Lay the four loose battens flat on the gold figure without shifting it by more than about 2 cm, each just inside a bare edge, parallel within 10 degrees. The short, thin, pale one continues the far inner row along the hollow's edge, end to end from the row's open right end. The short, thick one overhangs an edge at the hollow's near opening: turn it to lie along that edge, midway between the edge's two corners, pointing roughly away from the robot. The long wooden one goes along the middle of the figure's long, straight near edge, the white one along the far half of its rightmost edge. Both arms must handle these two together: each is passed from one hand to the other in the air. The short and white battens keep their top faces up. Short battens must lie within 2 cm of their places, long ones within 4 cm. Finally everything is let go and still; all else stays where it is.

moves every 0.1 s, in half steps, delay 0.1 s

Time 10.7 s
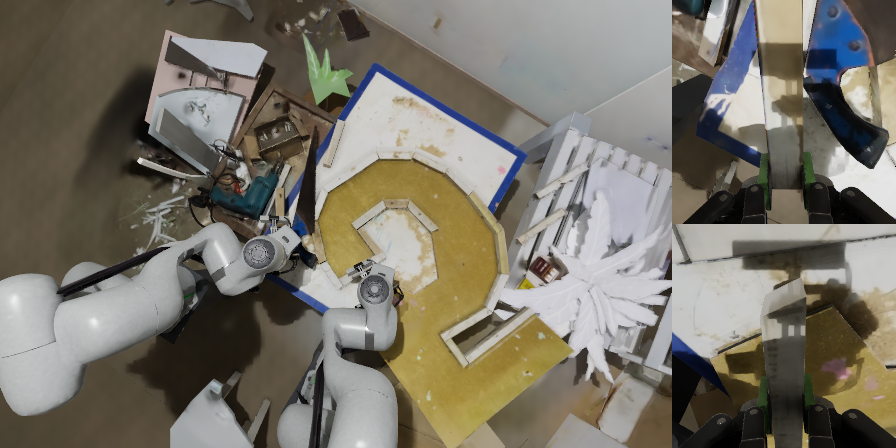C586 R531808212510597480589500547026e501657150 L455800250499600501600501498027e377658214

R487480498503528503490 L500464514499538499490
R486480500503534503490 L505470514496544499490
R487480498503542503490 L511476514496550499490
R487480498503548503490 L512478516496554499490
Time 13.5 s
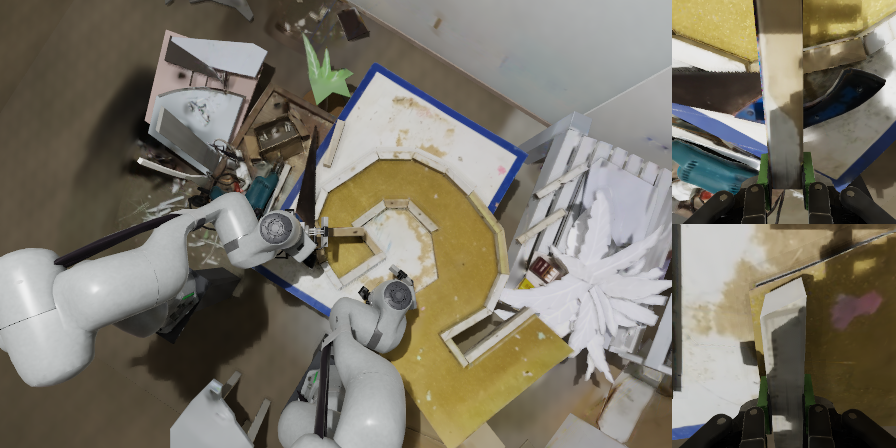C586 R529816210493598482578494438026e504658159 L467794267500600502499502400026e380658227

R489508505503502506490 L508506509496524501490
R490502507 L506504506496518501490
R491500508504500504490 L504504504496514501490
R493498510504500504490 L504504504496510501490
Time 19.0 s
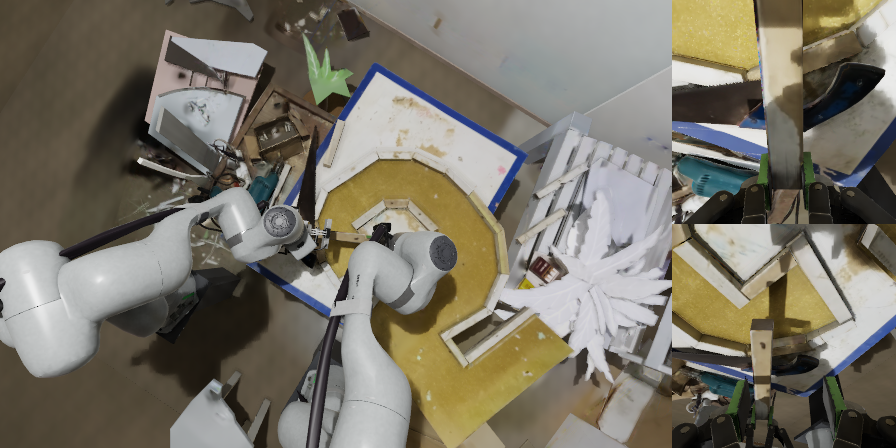C586 R523769256468595504497503400062e501657153 L468794268499600500488500401026e382658229

R468580553493520501500
R465592542492516500500
R468594528493512498500
R474584517493508498500
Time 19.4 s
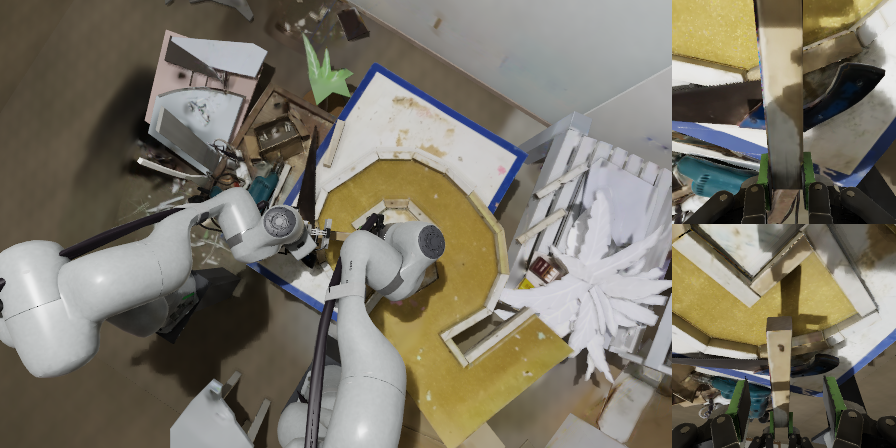C586 R517778262467594504492502400062e502658160 L468794268499600500488500401026e382658229

R483576508496508499500
R489566503496508499500
R492558500496506499500
R493552498496506499500
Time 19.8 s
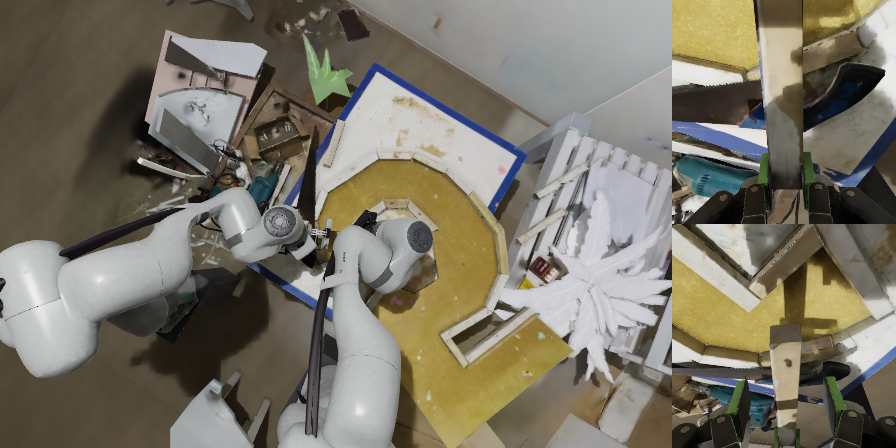C586 R514786263467594504491501400062e502660165 L468794268499600500488500401026e382658229

R494548500
R496546499
R496544499
R496544499
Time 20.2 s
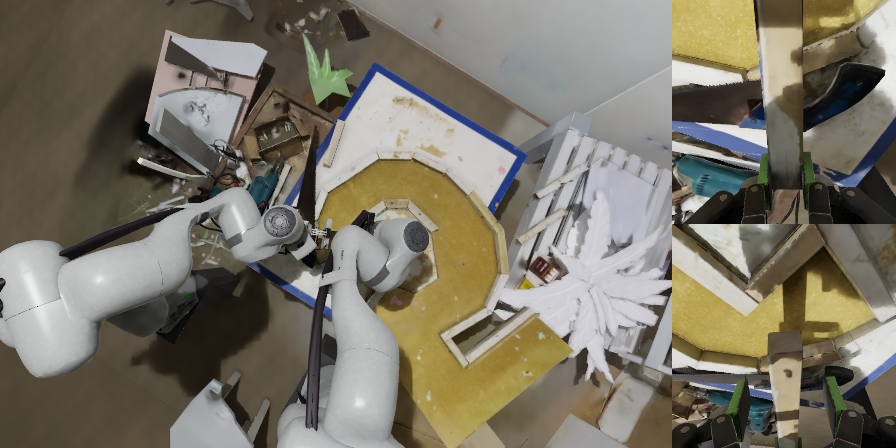C586 R513789263467594504490500401062e503660167 L468794268499600500488500401026e382658229

R496544499
R496540499
R499534499
R500530497
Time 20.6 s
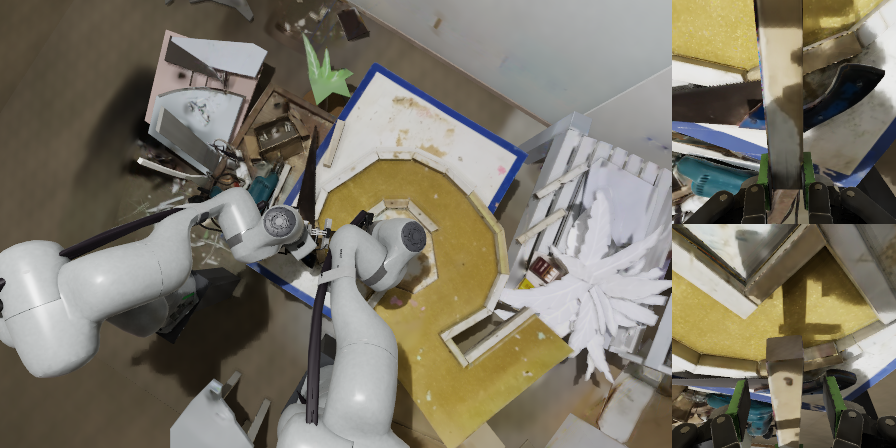C586 R512791264467594504489500401062e503661169 L468794268499600500488500401026e382658229

R500526497
R501526499
R501526499
R500524497
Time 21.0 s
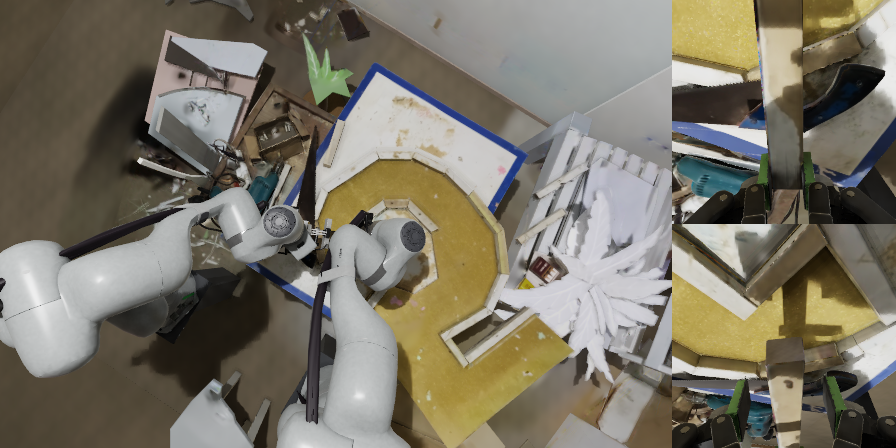C586 R512792264467594504489500401062e503661169 L468794268500600500488500401026e382658229

R501516499
R503508497
hold
R503496500
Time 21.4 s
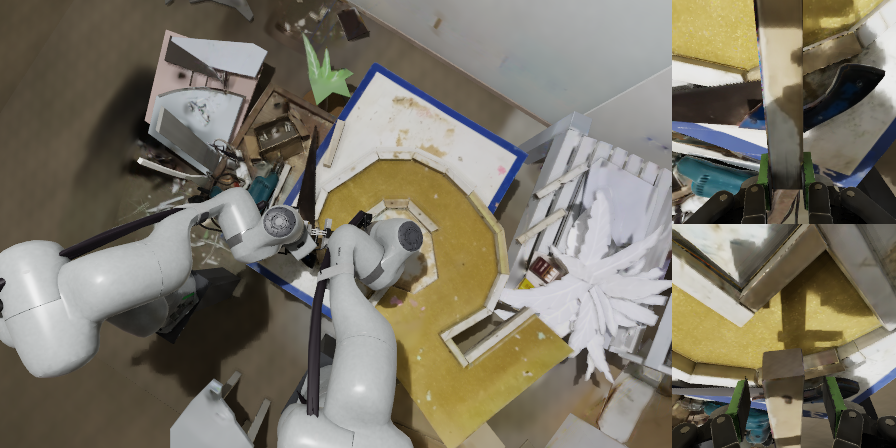C586 R512795263468595503489499401062e503662171 L468794268500600500488500401026e382658229

R503494500
R500494500
R499494501
R499494501
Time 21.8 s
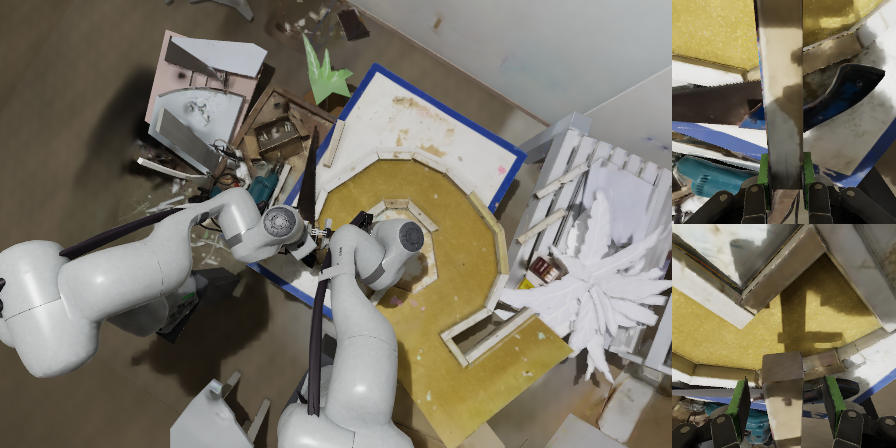C586 R513795263468595503489499401062e503662171 L468794268500600500488500401026e382658229

R499494501
R500494500
R500494500
R500494500
R500496500
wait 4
R499500499500500500460
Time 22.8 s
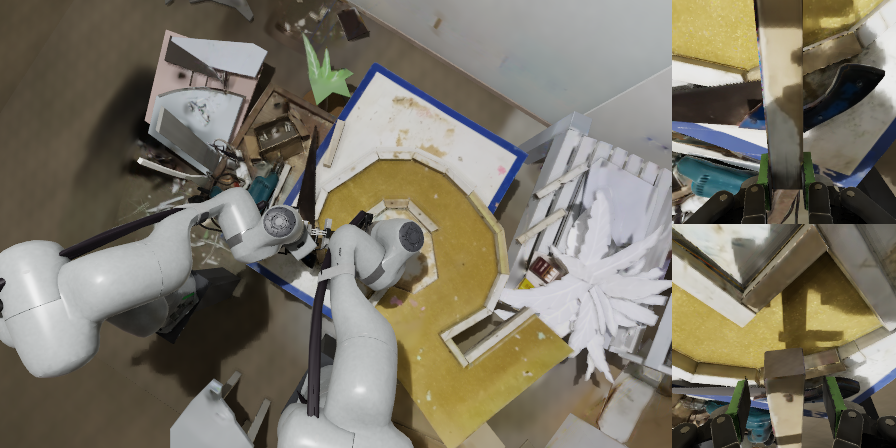C586 R512795263468595503489500401062e503662171 L468794268500600500488500401026e382658229

R499500499500500500460
R499500499500500500460
R499500499500500500460
R499500499500500500470
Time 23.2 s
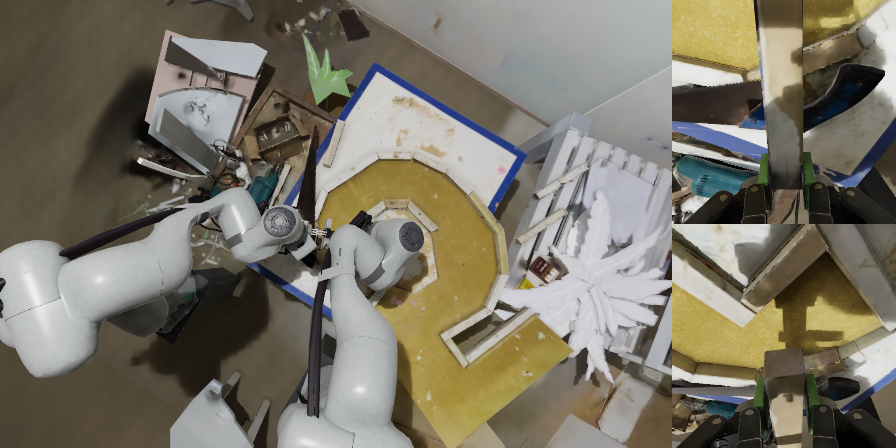C586 R512795263468595504489500401028e503662171 L468794268500600500488500401026e382658229

R499500499500500500472
R499500499500500500472
R499500499500500500472
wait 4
L500498500500500500535
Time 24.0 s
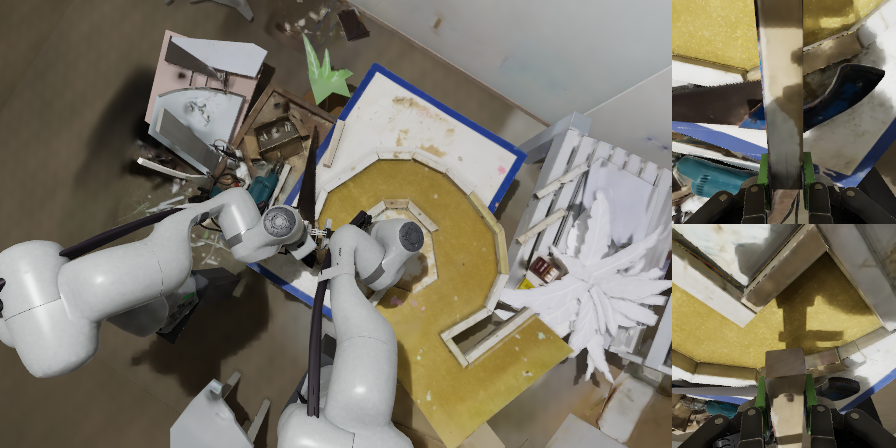C586 R512795263468595504489500401028e503662171 L468794268500600500488500401027e382658229

L500498500500500500535
R516500496 L492486500500500500535
R531500495 L483472503500500500526
R560500487 L466456505499498501513
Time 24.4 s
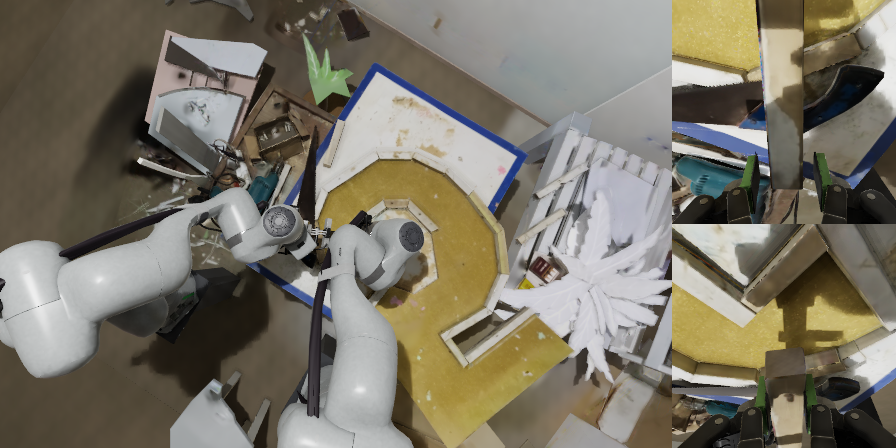C586 R513795263468595504488500401028e504662171 L468793268501600500490500401061e380658228

R585500482 L448444506499496504500
R584500480 L443446507
R585498468500500500490 L445460509499490504480
R583498459500502500490 L449476505496486504480
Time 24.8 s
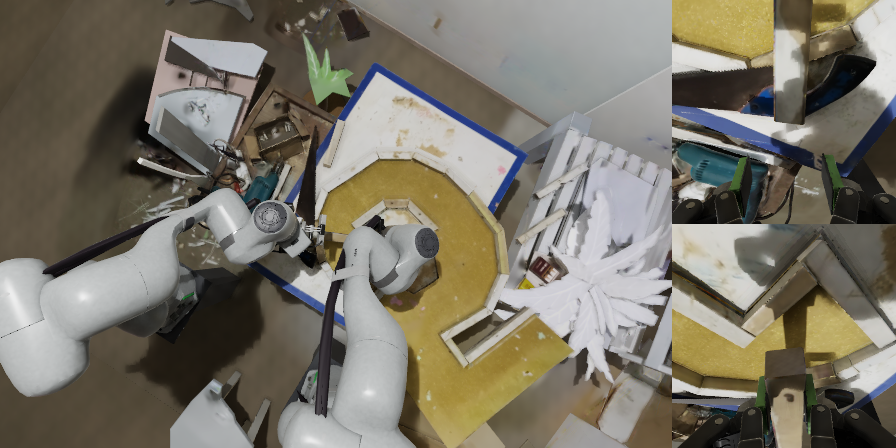C586 R524795260467594505485500401028e506662170 L463786269501600499494499400061e376657221

R583498451500504500490 L450490503493480504481
R564498454 L462498501493486504500
R555498442500504500490 L465504501491482506500
R549498430500506500490 L465508501490476507500
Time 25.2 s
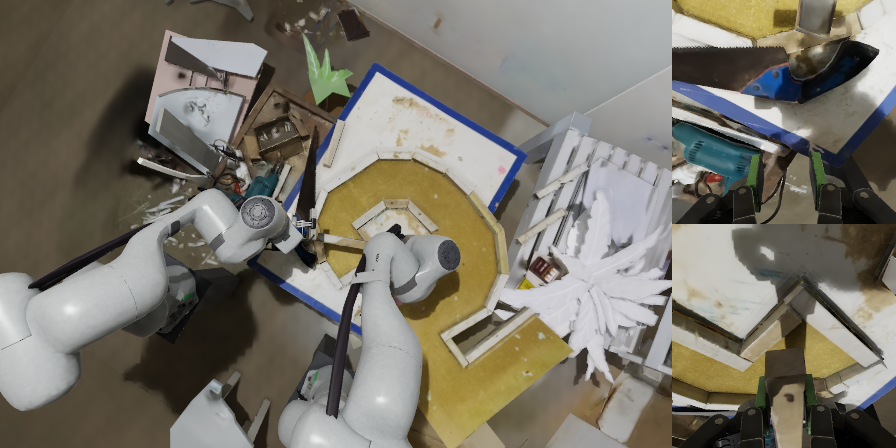C586 R534795254467594507481500402028e508661167 L458785270501600497502497400041e373657217

R550498416500508500490 L463510502489470508500
R542496429503506500490 L469506502490474507500
R542494426503508500490 L469508505490474507500
R544494424503508500490 L467510504490472507500
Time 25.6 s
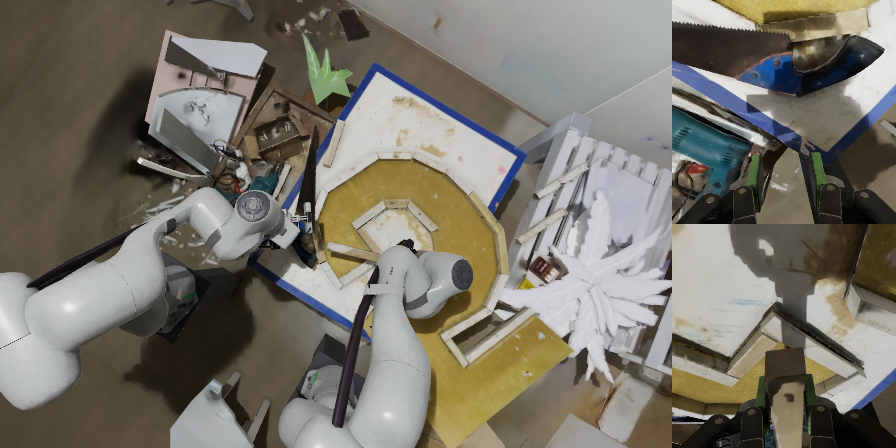C586 R541795244466594508475499403028e508660163 L455787270500600492515493401041e373657217

R550496419503510500490 L463512505490468507500
R541496433503508500490 L467510504490474507500
R544496430503508500490 L467510504490474507500
R545496426503508500490 L467510504489472505500
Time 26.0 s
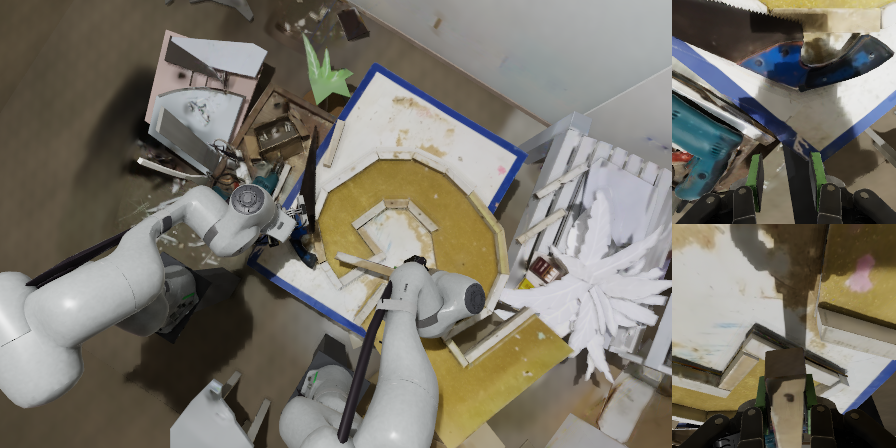C586 R547795233466593511468500405028e508658157 L452789270500599489527489404041e373657218

R551496417503510500490 L465512504487468507500
R542496431501506499490 L470510504490474507500
R544494427501506499490 L469510502490474507500
R544494424501508499490 L470512501489472505500
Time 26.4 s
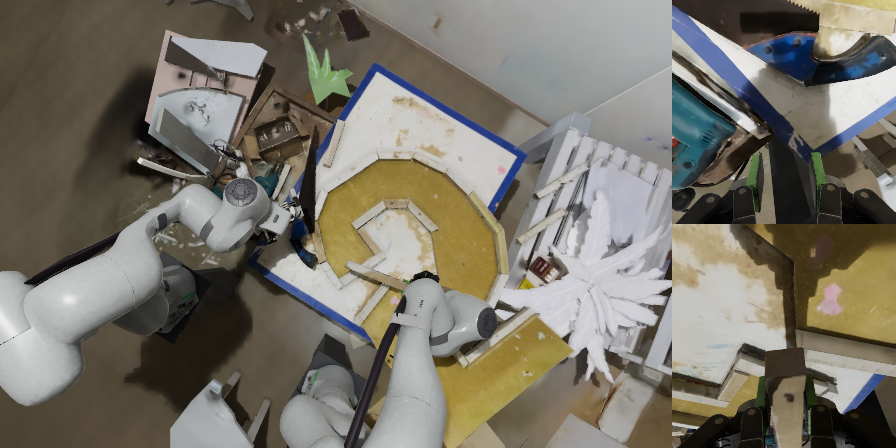C586 R553795224466593515461501408028e508658153 L448790271501599485540486409041e373657218

R550494413500508500490 L466514502487468507500
R541496424 L469510502489474505500
R540494420499506499490 L469512502487474507500
R541496416500506497490 L470512501487472507500
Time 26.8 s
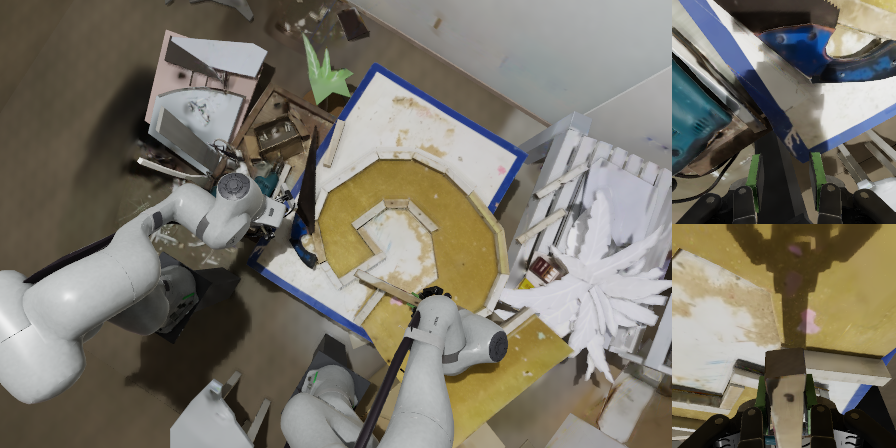C586 R558795215465592518455501411028e508657149 L445792272502598482550483415041e373657219

R544496407500508497490 L467514501487468507500
R535496421 L475512500487474507500
R533496419500506500490 L472514500487474507500
R530496413500508500490 L472514500487472507500
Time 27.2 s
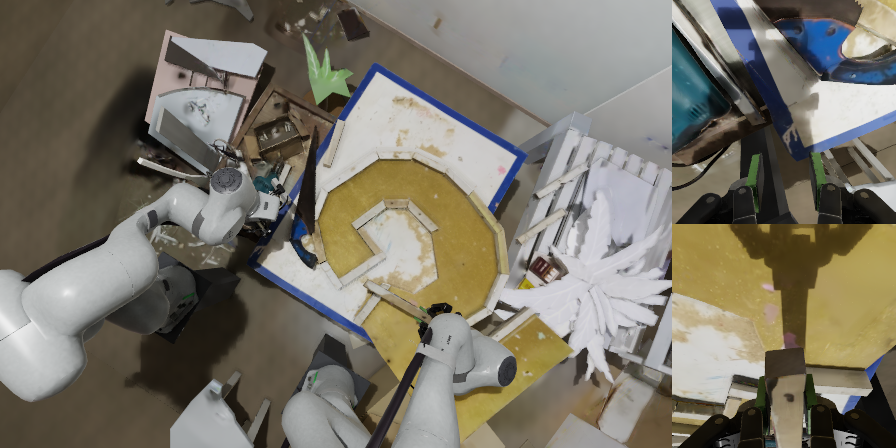C586 R564796203466592522448501415028e508657145 L442793272504598478563481424041e373657219

R531498403499508499490 L469518499486468505500
R527496418499506499490 L475516500486474505500
R523496414499506499490 L473520501486474505500
R520496411500506500490 L475522500486472505500
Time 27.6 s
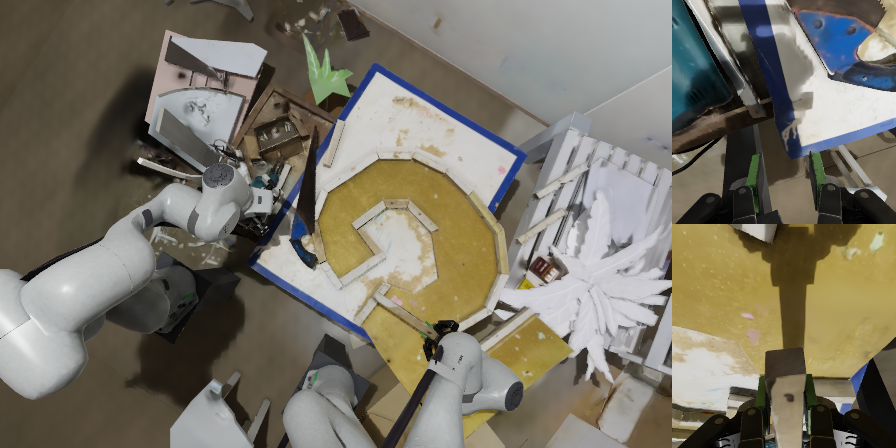C586 R568796192467591524442500419028e507657141 L438795273506597475572479434041e373657220

R520498400500508500490 L472528500484468507500
R517498417500506497490 L477526500486474505500
R513498413500506497490 L479542501486474505500
R509500408499508499490 L480556502486474505500
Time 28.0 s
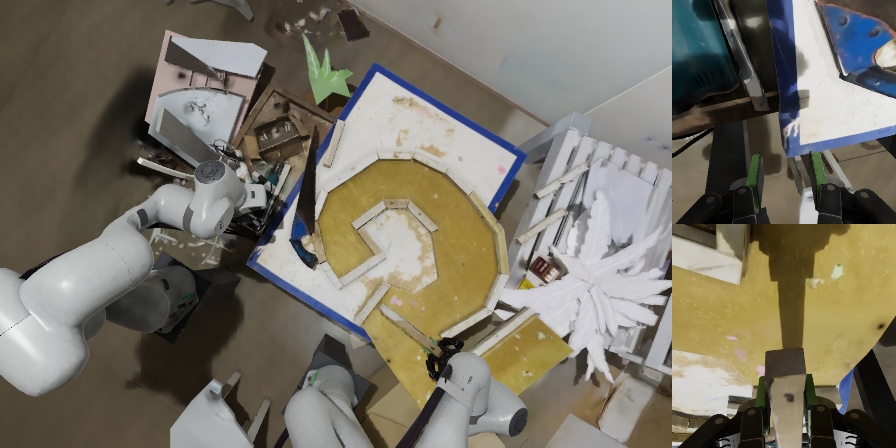C586 R570797180468591527436500423028e506657138 L434797273508596472581477445041e373657222

R507500398500510500490 L479570504486470505500
R507498415500506500490 L483562503487476504500
R504498412500506497490 L490568501489484503500
R502500410499506499490 L497572500491490503500
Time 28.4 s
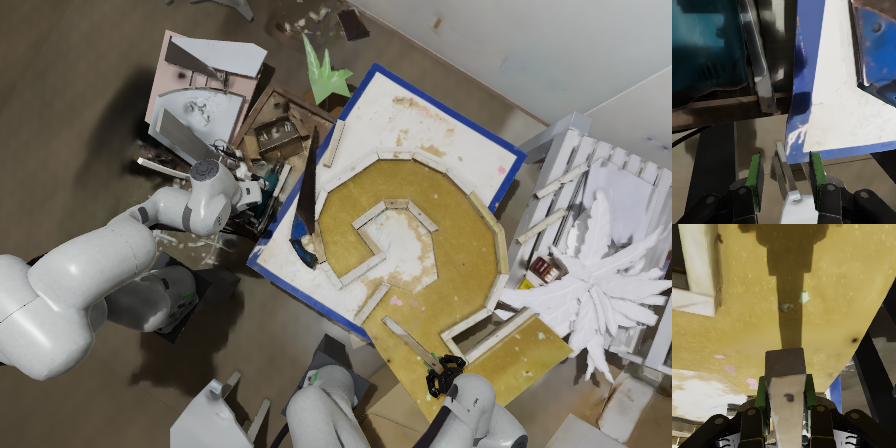C586 R571798168469590530431500428028e505657135 L431805273511595470587476456041e375657228

R499502398499508499490 L501580499493494501500
R499500415500506497490 L501568496493496501500
R499500412500506497490 L503560494493498501500
R497500408499508499490 L504552496493500501500
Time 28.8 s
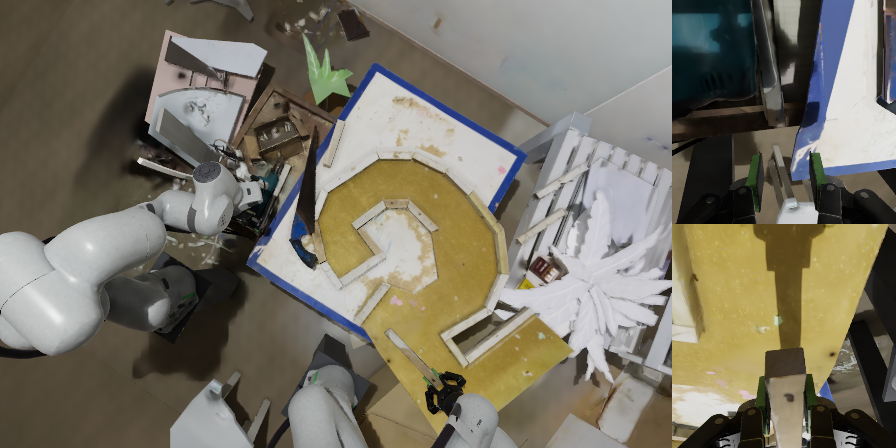C586 R570799156470590533426500433028e504657132 L431813273511595470588477459041e378659237

R496502398500508500490 L506546497494500500500
R497500414500506500490 L507538499494502500500
R497510411499506499490 L509534497494502500500
R499520407497506500490 L510532499493504498500
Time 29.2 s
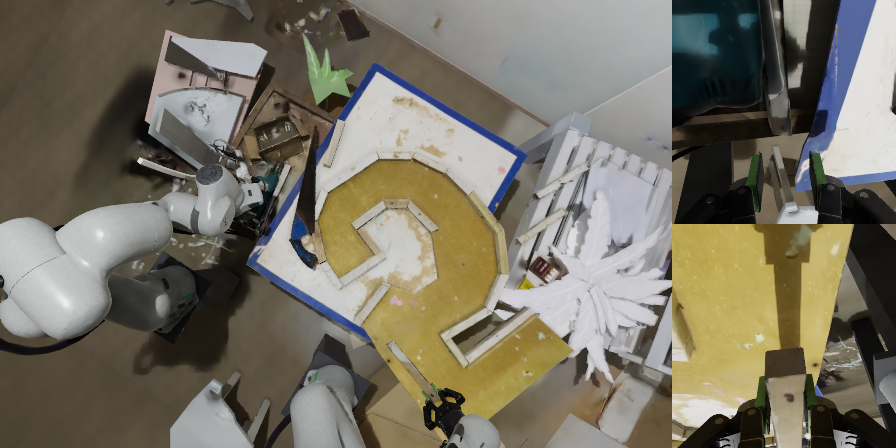C586 R569800146472589537421501438028e503657130 L430818273510595470589477460041e380660242

R499530395496508501490 L511534500493504498500
R499528409494504503490 L511530500493504498500
R504552424491502503490 L511530500494504497500
R511574439491498503490 L510530502496504499500
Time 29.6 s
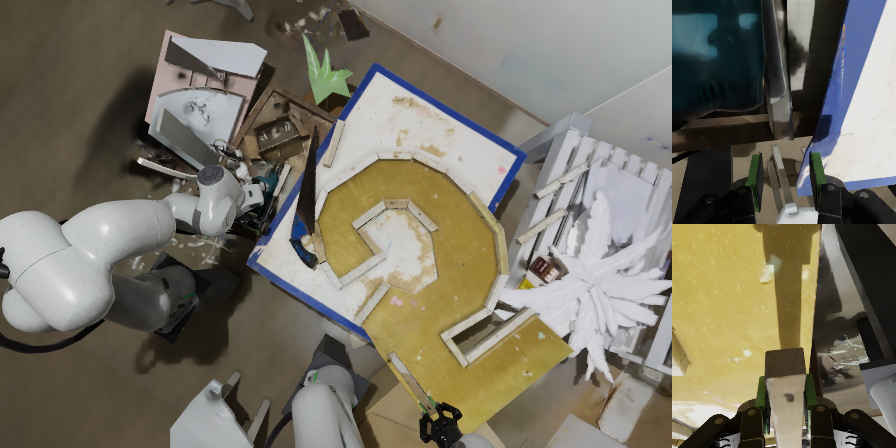C586 R567803136474588540418502443028e506658131 L430820273510595469589477460041e381661245

R514592445490498501490 L510530502496504499500
R512584446487496504490 L511528500493504498500
R514580448486494505490 L511524500493504498500
R518572458487492504490 L511520500493504498500
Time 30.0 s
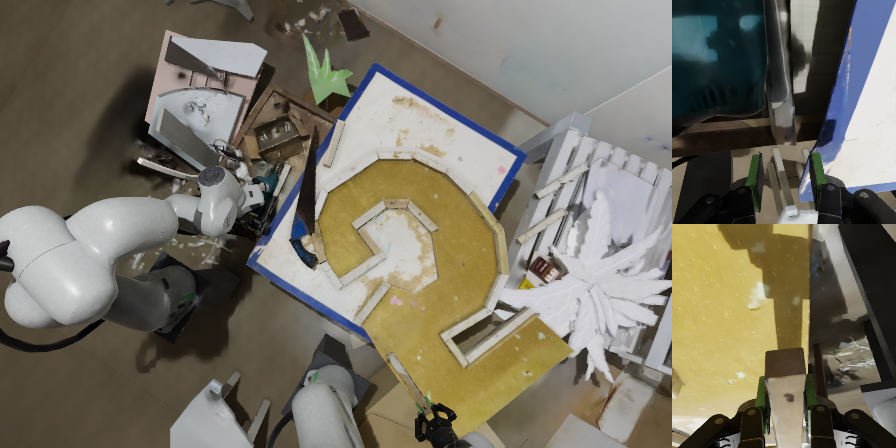C586 R566813134475588542416503445028e518660137 L430822273510595469589477460041e382662247

R522564465489492503490 L510518502496504499500
R519558468490492501490 L508516503496504499500
R518544466492492500490 L507516502496504499500
R518538466492494500490 L507514502496504499500
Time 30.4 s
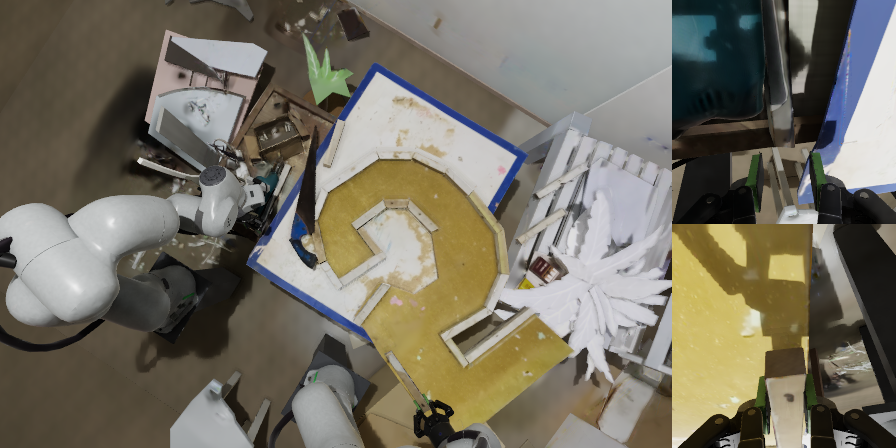C586 R567820133474588540417500444028e528663144 L431822273511594469589477460041e383662249

R518532466493496498490 L504512501
R518532469493496498490 L500508503
R516530471494494497490 L497502503
R516530471494494500490 L496498504
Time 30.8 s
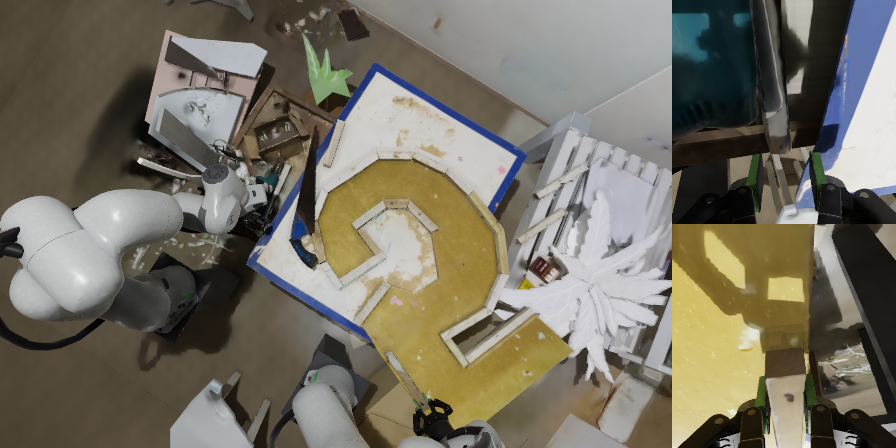C586 R567823133474588539417500444028e532665146 L432824273511594467588475460041e383663252

R516532471494494500490 L496496501
R516532471494494500490 L496496501
R515528472494494500490 L496496499
R513524471494494500490 L497496500
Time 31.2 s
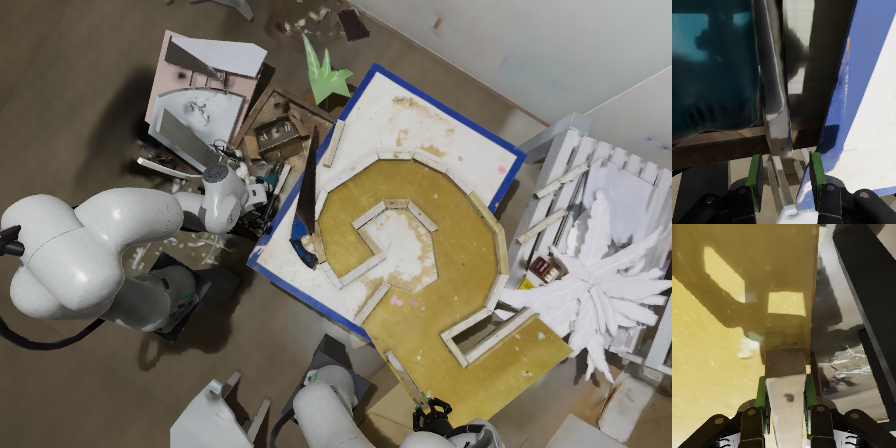C586 R567825133473588539417500444028e535666147 L432824273511594467588475459041e384664252

R515520472493496498490 L497496500
R515516472494496497490 L497496500
R513514473494496497490 L497496500
R513514473496494499490 L497496500
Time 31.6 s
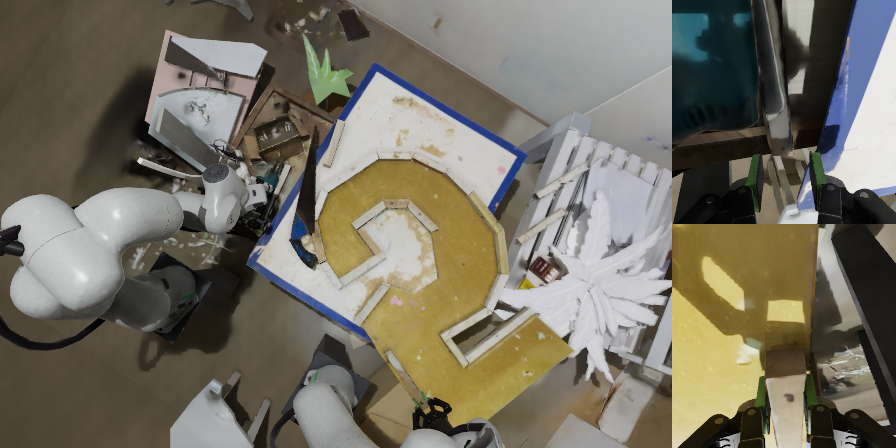C586 R567825132474588538417500444028e536667147 L432824273511594467588475459041e383664252

R512514478496496499490 L497496500
R509512483 L497496500
R504508490 L499496499
R500504497 L497496497
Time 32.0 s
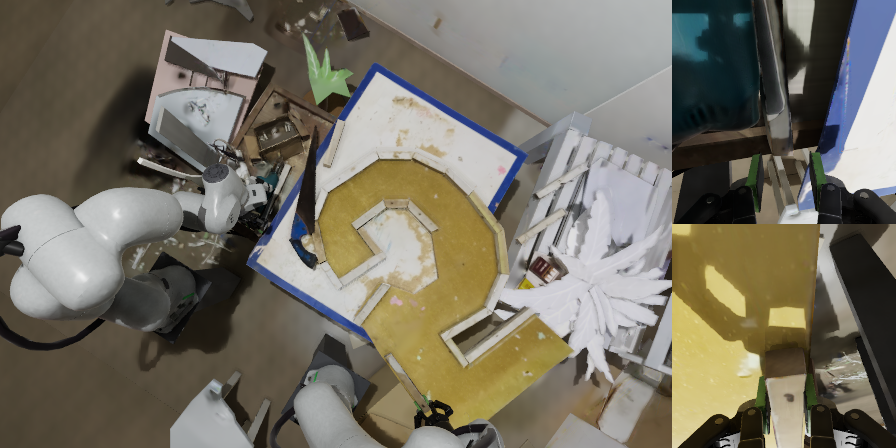C586 R569827129473589536418499442028e538668148 L432824273511594467588475459041e383664252

L497496497
L497498497
L496498496
L496500493
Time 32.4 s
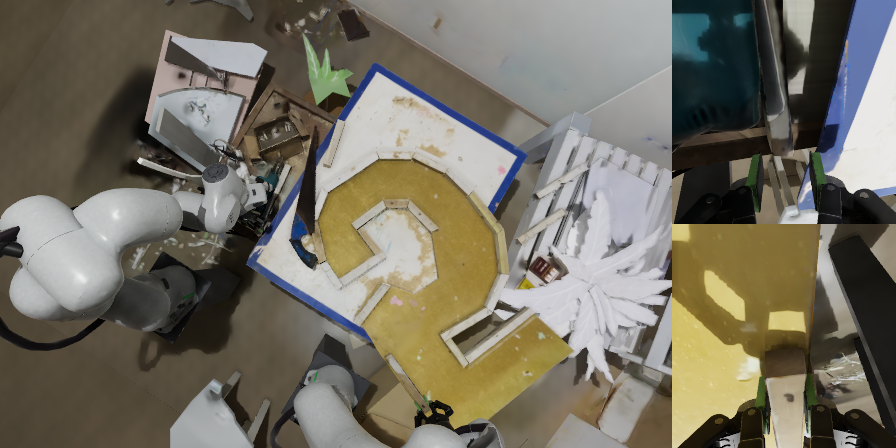C586 R569827129473589536418499442028e539669148 L432824274511594468588476459041e383663252

L497500494
L499500496
hold
hold
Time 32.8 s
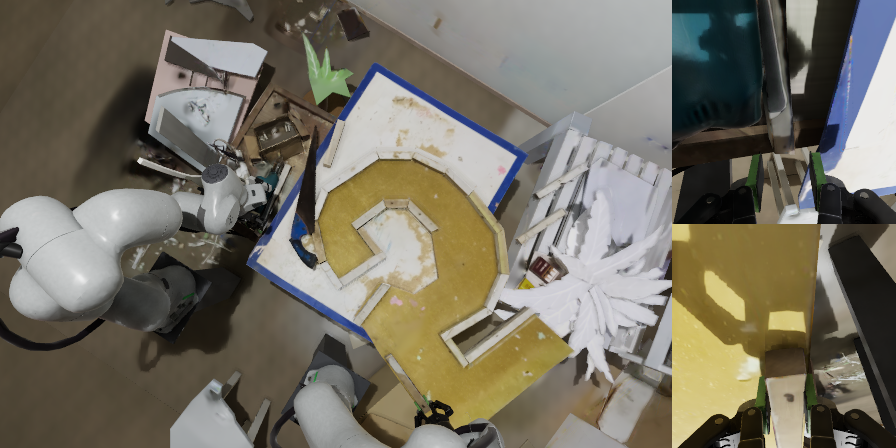C586 R569827129473589536418499442028e539669148 L431824273511594467588476459041e383663251

hold
R499498501500500500534 L501502499
R499498501500500500534 L501506499
R499484501500500500534 L503510500
R499470501500500500527 L503514500
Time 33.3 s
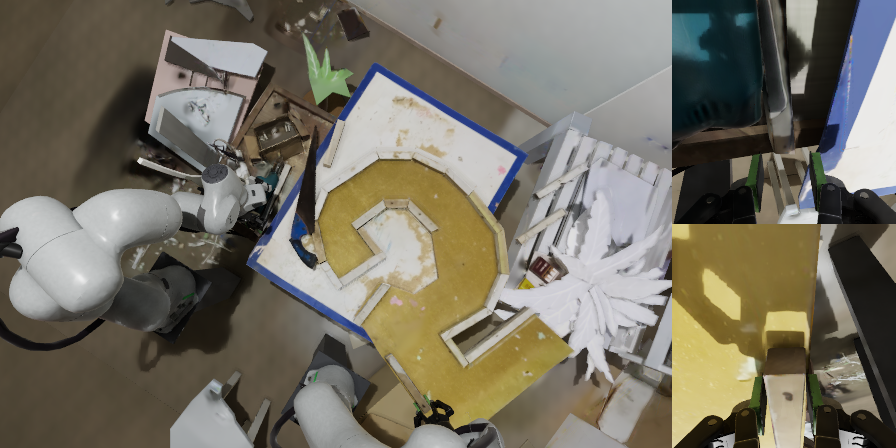C586 R569827129473589536418499442049e538669148 L431824273510594467588476459041e383663251

R497452503500500500513 L504518501
R497434503 L504522501
R496410513 L507524502
R493392524506500500500 L507528502
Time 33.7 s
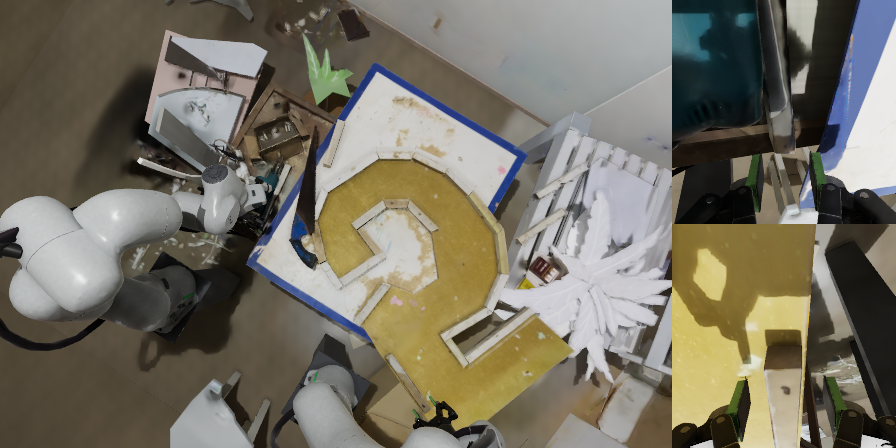C586 R570823127473590533419498441063e533666146 L431824273510594467588476459041e383663252

R490400530507502499500 L507528502
R489414558507496496500 L508530503
R486430580509488494500 L508530503
R484440599506480494500 L510530504
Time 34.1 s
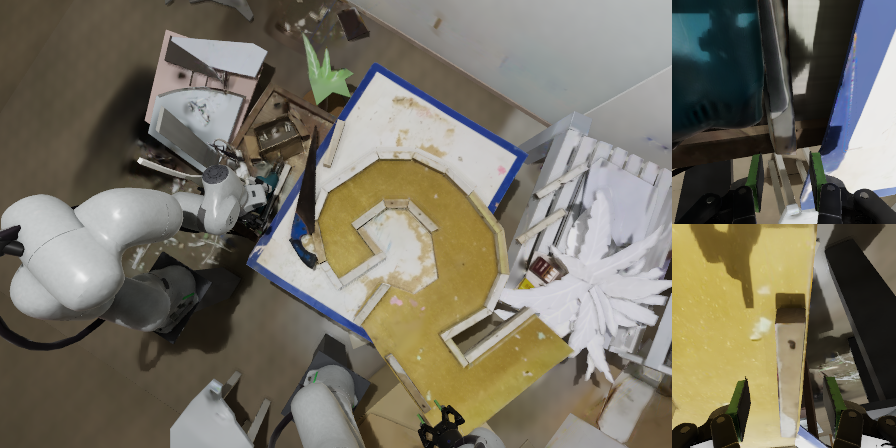C586 R571811131474590534421500438063e520660139 L431825273510594467588476459041e384664252

R484454582504484496500 L510528504
R487460582503482494500 L511528503
R489466580502480493500 L513528504
R490468588500478492500 L513528504
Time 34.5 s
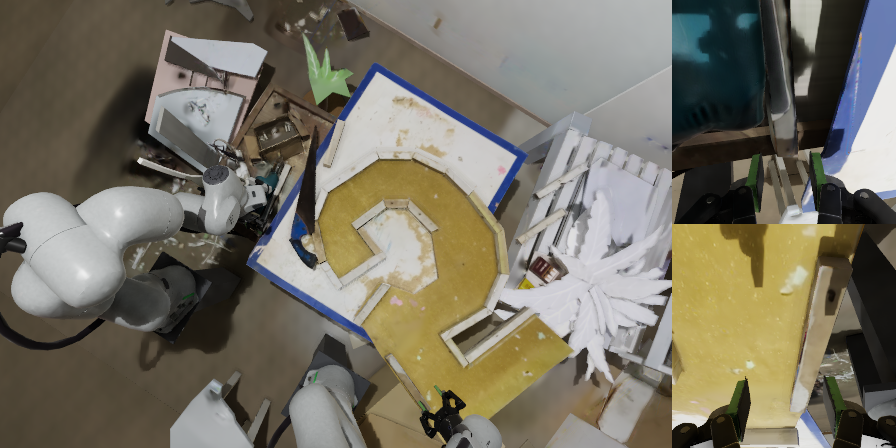C586 R571807144473590534429505430063e511658135 L431826273510594467588476459041e384664253

R492472575499482493500 L513526504
R490472576499480493500 L514526506
R490472579499478490500 L515528505
R490470588499476490500 L515528505
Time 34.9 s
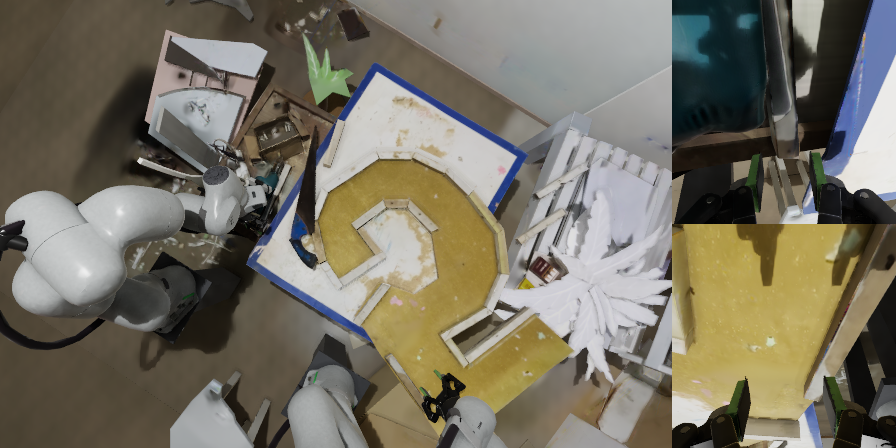C586 R571804156473591532438508422063e507657134 L430827273510594468588477459041e384665254

R489472572497482491500 L514526503
R486472575500482492500 L514524503
R483472577500480492500 L515522505
R480472586500476489500 L515522505
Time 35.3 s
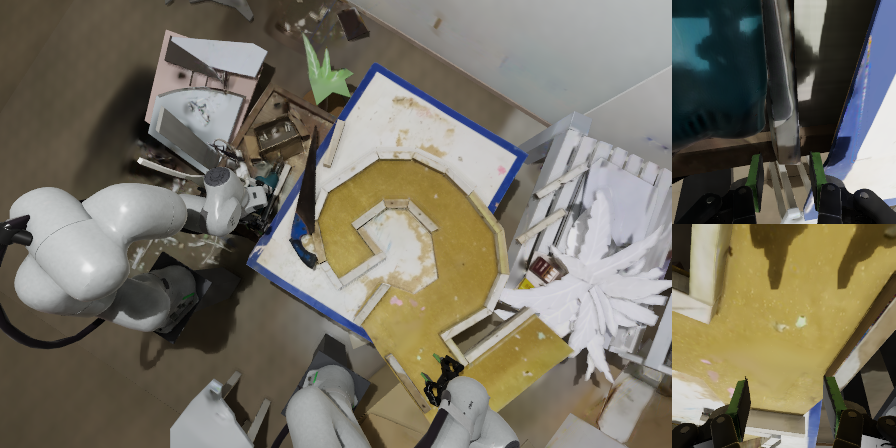C586 R571802168473592528448511415063e506657135 L431829273510594468588477459041e385666256

R482476573500482492500 L515520505
R477476577500482492484 L515520505
R475478580500480492484 L514520503
R472476589502478490484 L514522503
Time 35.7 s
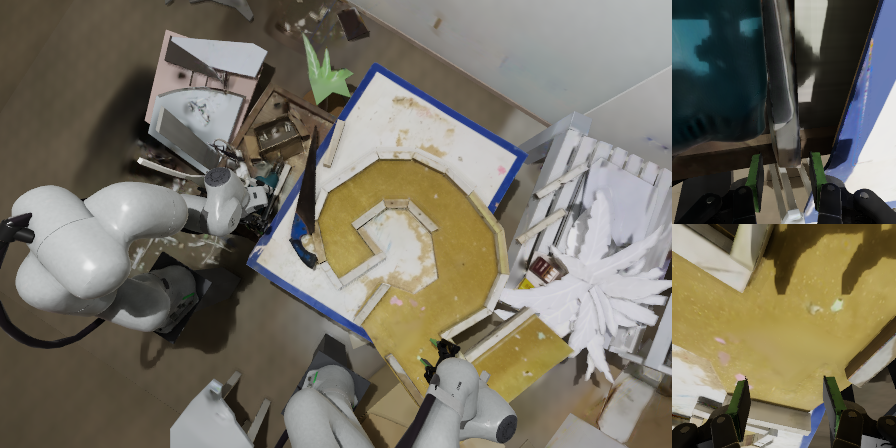C586 R569800180474593525460513409049e505657136 L431829273510594468588477459041e385666257

R473478576503484492500 L514522503
R469480577503484492500 L514522503
R466480580504482493500 L516522502
R460480588503480492500 L516524502
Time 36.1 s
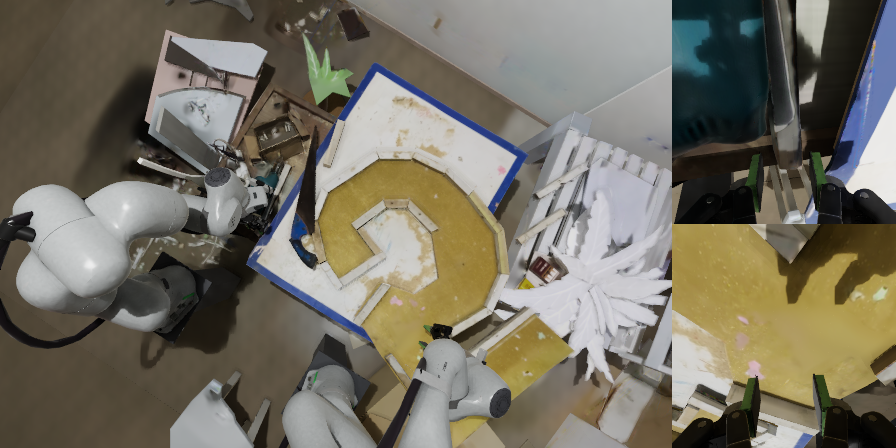C586 R566799192476595522473515405046e504657138 L431830273510594468588477459041e385666257

R466482574504484493500 L516522502
R463482574504484493500 L516522502
R462484576504482493500 L516522502
R456486584503480492500 L516524502
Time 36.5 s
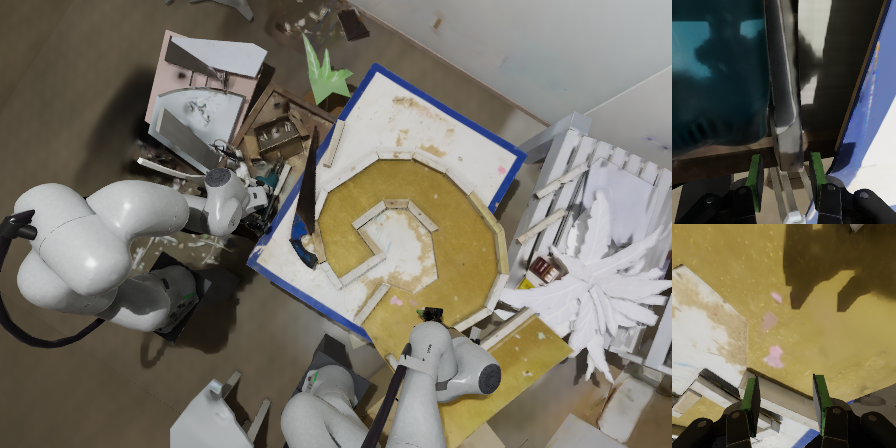C586 R561798203478595520484517403046e504657140 L431830273510594468588477459041e386667258

R462488570502484493500 L516524502
R462490573502482493500 L516524502
R462492576502482493500 L516524502
R460494583502480493500 L516524502
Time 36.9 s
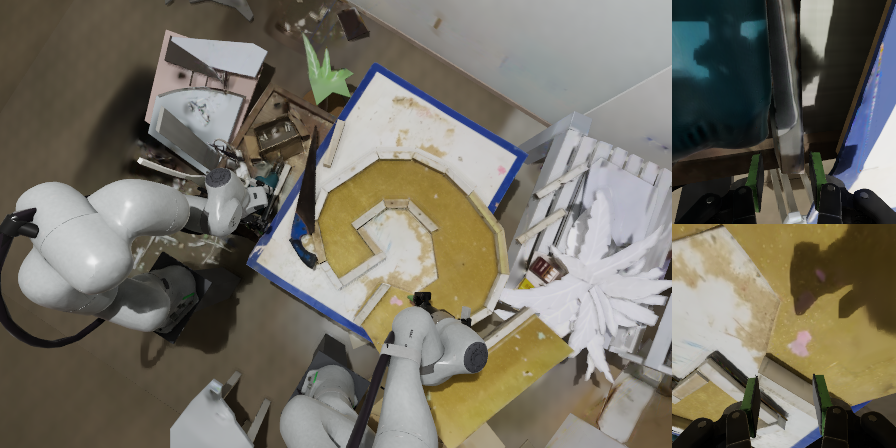C586 R555797214480596520497519402046e503657142 L431831273510594468588477459041e386667259

R468496570500484494500 L516522502
R469500574499482496500 L514522503
R470502579497480494500 L514522503
R467502590499478493500 L513522504
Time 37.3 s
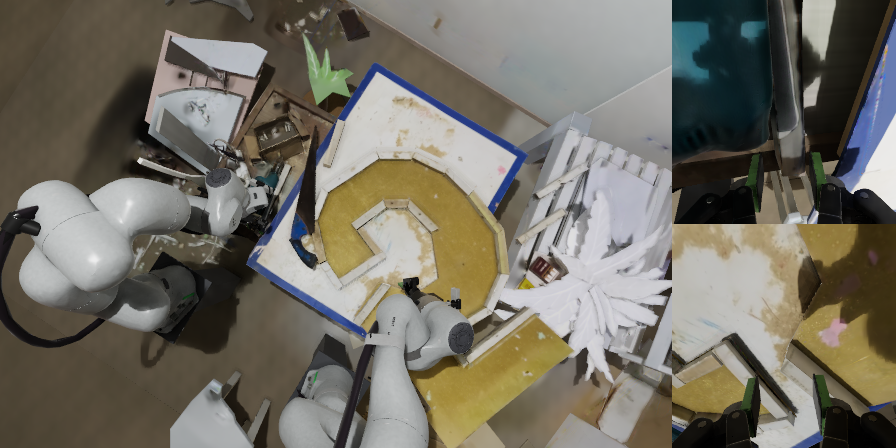C586 R549796225482597519509520403046e503657145 L431832273510594468588477459041e386668259

R475502577499482493500 L511522503
R472504580499482493500 L511522503
R470504582499480493500 L510522504
R464502590499478493500 L510522504
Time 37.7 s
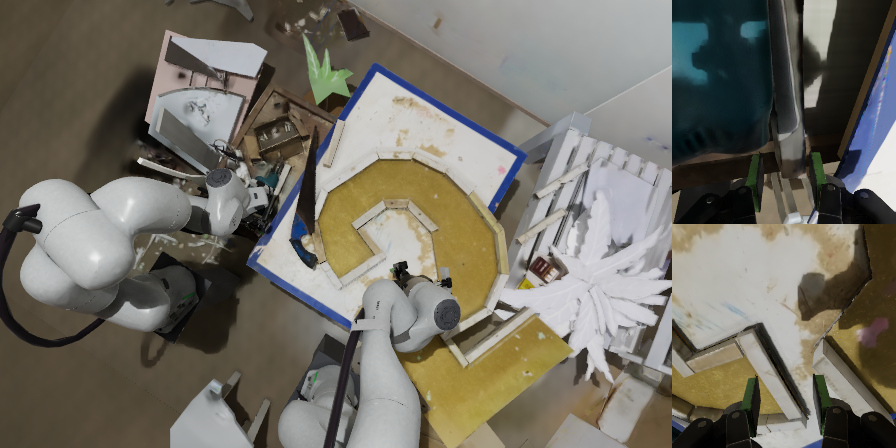C586 R543796236484597517521520404046e503657151 L431832273510594468588477459041e386668260

R472502577499482493500 L510520507
R472502580499480493500 L508520506
R473504582497480491500 L507520507
R469502589499476490500 L507520507
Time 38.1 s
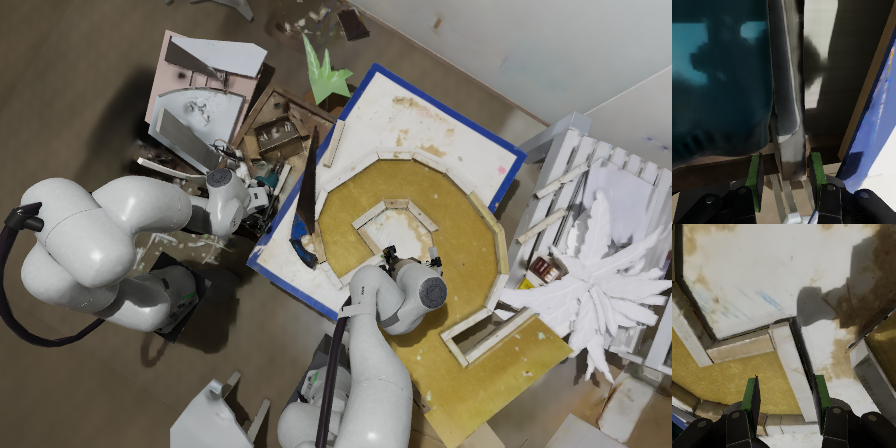C586 R537796247486598517532521407046e503658157 L431833273510594468588477459041e387668261

R476504576497480491500 L507520507
R476504576496478490500 L506522509
R476504579497476489500 L506522509
R473502587496474487500 L504522510
